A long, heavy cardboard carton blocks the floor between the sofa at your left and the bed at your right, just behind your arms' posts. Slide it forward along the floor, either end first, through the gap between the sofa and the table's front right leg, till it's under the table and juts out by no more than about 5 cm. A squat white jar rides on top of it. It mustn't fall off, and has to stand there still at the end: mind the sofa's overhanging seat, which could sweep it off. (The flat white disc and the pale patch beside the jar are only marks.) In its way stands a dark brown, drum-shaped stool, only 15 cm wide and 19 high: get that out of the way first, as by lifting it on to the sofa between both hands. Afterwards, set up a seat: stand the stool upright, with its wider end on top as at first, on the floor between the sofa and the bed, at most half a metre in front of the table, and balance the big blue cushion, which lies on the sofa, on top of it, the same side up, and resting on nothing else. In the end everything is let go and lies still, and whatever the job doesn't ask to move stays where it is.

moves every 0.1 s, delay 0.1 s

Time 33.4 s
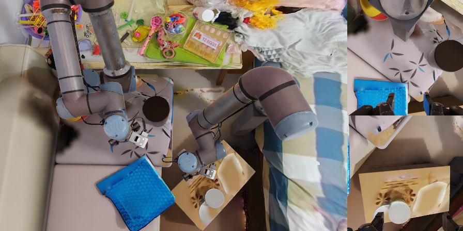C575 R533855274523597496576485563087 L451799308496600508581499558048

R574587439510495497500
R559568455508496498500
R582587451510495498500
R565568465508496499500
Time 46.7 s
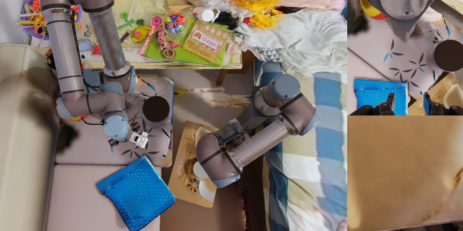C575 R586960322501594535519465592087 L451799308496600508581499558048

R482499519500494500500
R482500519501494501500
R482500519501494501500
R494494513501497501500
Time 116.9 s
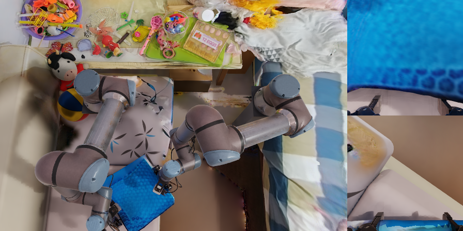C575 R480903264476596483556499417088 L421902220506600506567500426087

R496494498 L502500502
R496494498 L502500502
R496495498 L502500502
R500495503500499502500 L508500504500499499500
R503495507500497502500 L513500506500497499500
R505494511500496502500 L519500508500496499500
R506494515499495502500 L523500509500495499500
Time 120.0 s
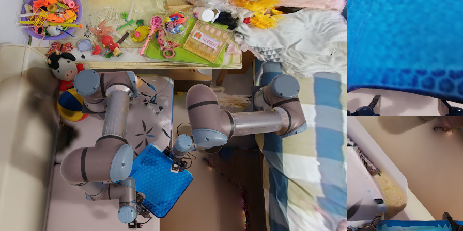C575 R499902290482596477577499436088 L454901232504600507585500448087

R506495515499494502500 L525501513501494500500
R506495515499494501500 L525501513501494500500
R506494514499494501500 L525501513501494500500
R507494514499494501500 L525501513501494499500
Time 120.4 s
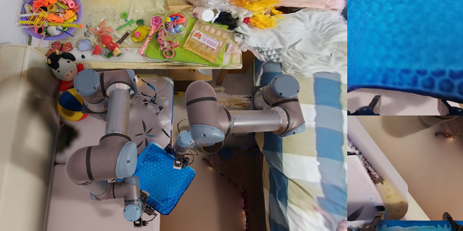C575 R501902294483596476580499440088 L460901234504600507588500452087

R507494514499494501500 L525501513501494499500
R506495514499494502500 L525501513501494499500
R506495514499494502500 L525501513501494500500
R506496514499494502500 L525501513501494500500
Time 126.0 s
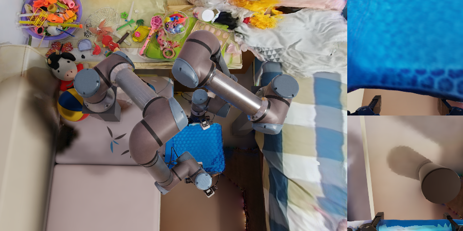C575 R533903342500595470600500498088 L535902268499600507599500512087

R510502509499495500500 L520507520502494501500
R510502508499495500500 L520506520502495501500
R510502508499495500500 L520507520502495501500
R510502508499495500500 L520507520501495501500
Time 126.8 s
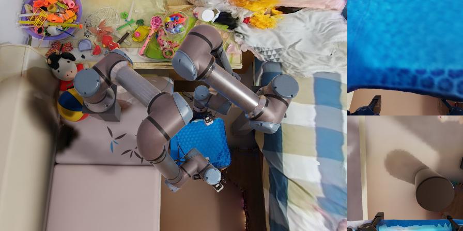C575 R537904347502595470600500507088 L546903274499600507598500521087

R510502508499495500500 L520507520502495501500
R510504507499495500500 L519509520502495501500
R510507507499495500500 L518511519502495501500
R509509506499495500500 L518513519501495501500
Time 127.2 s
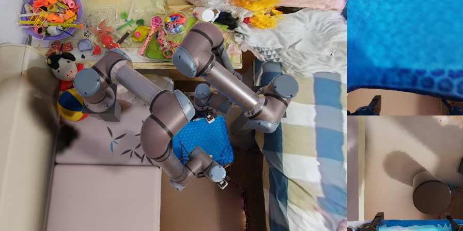C575 R539905350503595470599500511088 L551904277498600507597500525087

R509510506499495500500 L517515519501495501500
R508511506499495500500 L517516519501495501500
R508511506499496500500 L516517520501495501500
R508512506499496500500 L516517520502495501500
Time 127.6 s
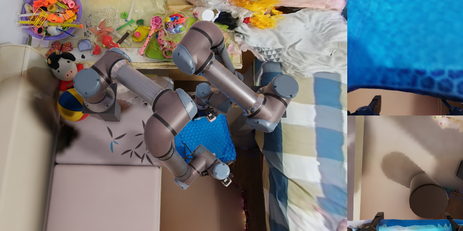C575 R541907352504595470599500515088 L555906280498600507596500529087

R508511506499496500500 L515516519502496501500
R508512505499496500500 L515517519502496501500
R508514505499496500500 L514519518502496500500
R508515505499496499500 L514520518502496500500
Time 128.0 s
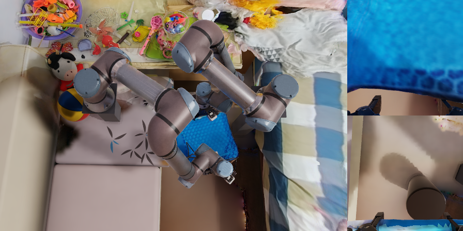C575 R543910354505595470598500518088 L560909283497600507595500532087

R508516505499496499500 L514521518502496500500
R508516504499496499500 L513521518501496501500
R508517504499497500500 L513522518501496501500
R508517504499497500500 L513522518501496501500
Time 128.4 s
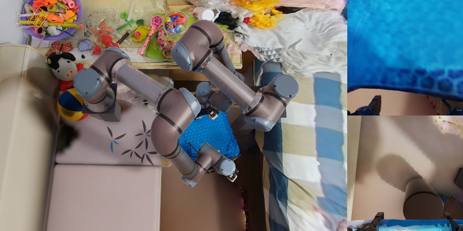C575 R544914356507595470598500522088 L563913285498600507594500535087

R507517504499497500500 L512522518501496501500
R507517504499497500500 L512522518502496501500
R507517503499496500500 L511523518502496501500
R507518503499496500500 L511523518502496501500
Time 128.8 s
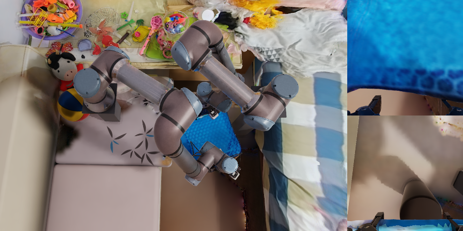C575 R546918358507595471597500524088 L567917287497600507593500538087

R507518503499496500500 L511523518502496501500
R507519503499497500500 L511524518502496501500
R507519503499497499500 L511524518501496501500
R508519503499497499500 L511524517501496501500
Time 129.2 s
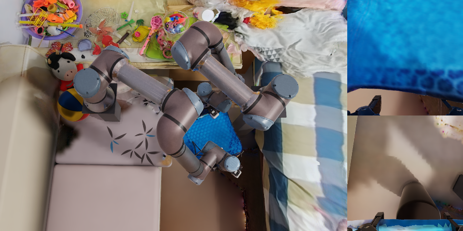C575 R547923359508595471596500527088 L570921290497600507591500540087

R507518503499497499500 L510523517501497501500
R507519501 L508525515501497501500
R506521500 L505526514
R505522499 L503528513
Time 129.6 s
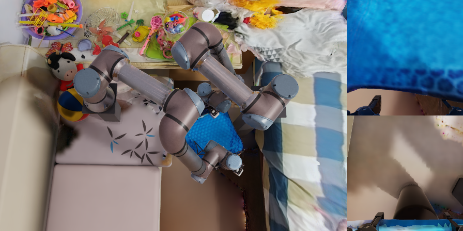C575 R548927361509595471596500530088 L573926292497600506590500543087

R504523499 L501529512
R504524498499499500500 L501529512
R504524498 L501530511502499501500
R504524498 L501530511
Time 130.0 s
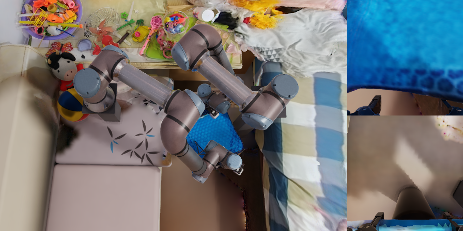C575 R549933361509595471595500530088 L575932293497600506590500544087

R504522498 L500528511
R503522498499499500500 L500528511502498501500
R503522497 L500527511
R503522497 L500527511
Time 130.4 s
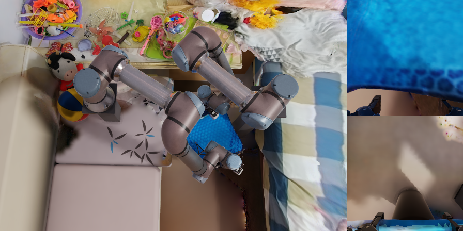C575 R549938362509595471595500531088 L576937293497600506590500544087

R503521497 L499526511
R503519497 L499524511
R503518497 L499523510
R503514497 L498519510
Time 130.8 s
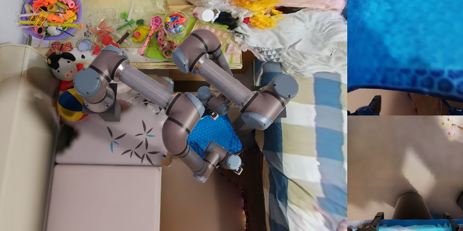C575 R550943362509595472595500532088 L576942294497600506589500545087

R503513497499499499500 L498518510
R503511497 L498517510
R503511497 L498517510
R503510496 L498516510
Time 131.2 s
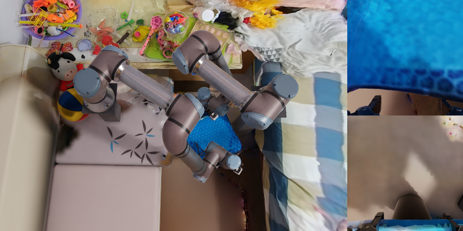C575 R550947362509595472595500532088 L577945294497600507589500545087

R503510496 L497515509
R503509496 L497514509
R503508496 L497514509
R503506496 L497512509
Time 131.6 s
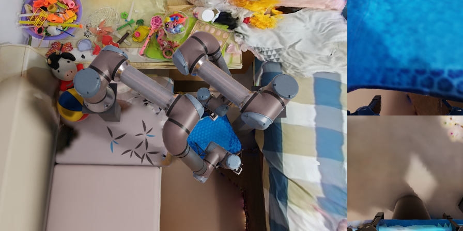C575 R550949362510595472595500532088 L577948294497600507589500545087

R502506496 L497511509
R502505496 L497511509
R502505496 L497511509
R503505496 L497510509
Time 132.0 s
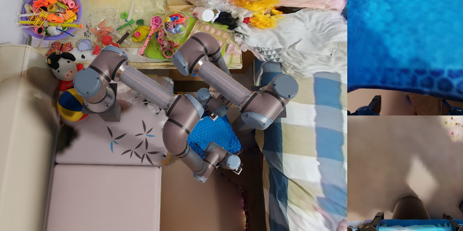C575 R550950362510595472595500532088 L577949294497600507589500545087

R503505496 L497510509
R503505496 L497510509
R503505496 L497510509
R503504496 L497510509
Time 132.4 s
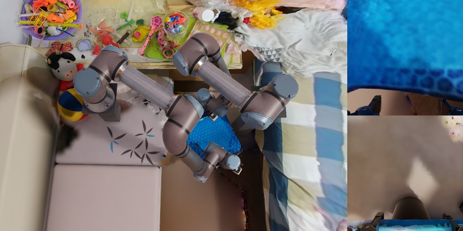C575 R550952362510595472595500532088 L577951294497600507589500545087

R503503496 L497509509
R503503496 L497509509501499501500
R503503496 L497509509
R502504496 L497509509
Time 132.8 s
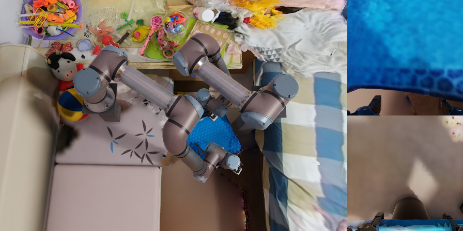C575 R550953363510595472595500532088 L577951294497600506589500545087

R502504495 L497509509
R503504495 L497509509
R503503495 L497509509
R503502495 L496508509
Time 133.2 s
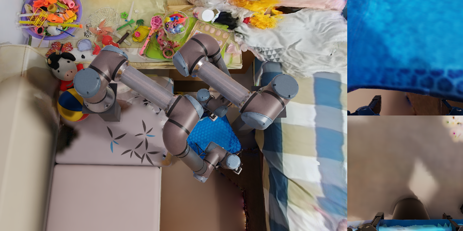C575 R550953363510595472595500532088 L578952295497600506589500545087

R503502495 L496507509
R502501495 L496506509
R502501495 L496506509
R502500495 L496506509
R503500495 L496506509
R503500495 L496506508
R503500495 L496506508
R503501495 L496507508
R503502495 L496508509
R503503495 L496509509
R503502495 L496508509
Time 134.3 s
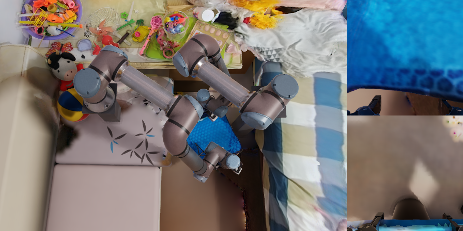C575 R550954363510596472595500532088 L578953295497600506589500546087

R503502495 L496507509
R502501495 L496507509
R502501495 L496506509
R503500495 L496506509
R503500495 L496506509
R503500495 L496506509
R503500495 L496506509
R503500495 L496506509
R501500500 L498506504
R499500505 L500506500
R498500509 L502506496
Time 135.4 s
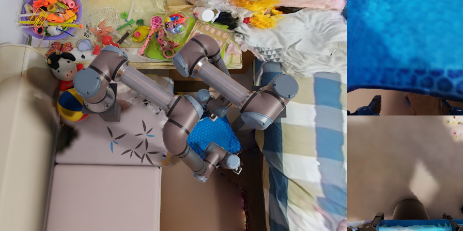C575 R550955363510595472595500532088 L578954295497600506589500546087

R496500513 L505505491
R493487519 L507492485
R490475524 L509478480
R491453522 L507457483
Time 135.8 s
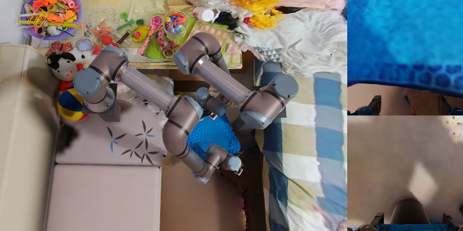C575 R550954365511595471595499532088 L579954293496600507589500546087

R493436516 L507437486
R495423512 L505423489
R496415509 L502417493
R497412507 L502413495
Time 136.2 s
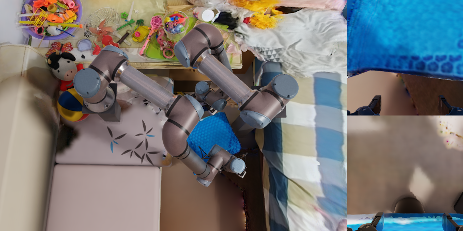C575 R548941369511595471595499532088 L581941289496600507589500546087

R498410506 L501411496
R498409505 L501410496
R499409505 L501409496
R499430503 L500431497
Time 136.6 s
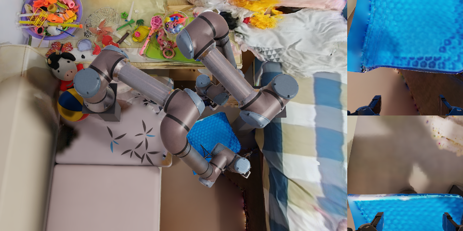C575 R547919371511595471595499532088 L582919288496600507589500546087

R500452502 L499453498
R500473501 L499474499
R500486501 L499487499
R500493501 L499494500
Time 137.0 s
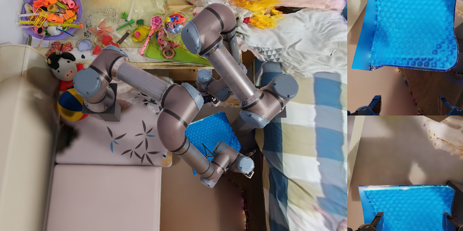C575 R547906371511595471595499532088 L582906287496600507589500546087

R500497501 L499498500
hold
hold
hold
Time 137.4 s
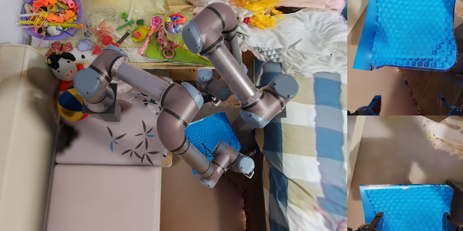C575 R547905371510595471595500532088 L582905287496600507589500546087

hold
hold
hold
hold
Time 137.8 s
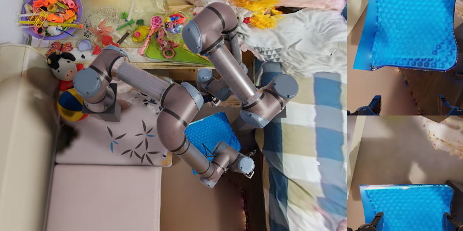C575 R547905371510595471595500532088 L582905287496600507589500546087

hold
hold
hold
hold
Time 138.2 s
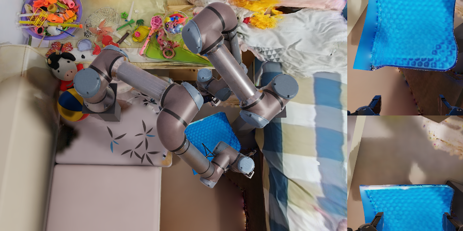C575 R547905371510595471595500532088 L582905287496600507589500546087

hold
hold
hold
hold
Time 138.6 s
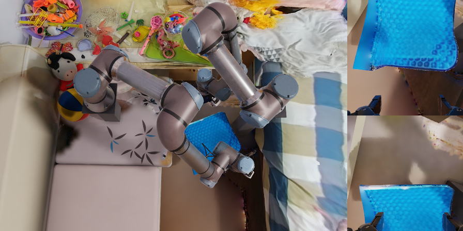C575 R547905371510595471595500532088 L582905287496600507589500546087

done
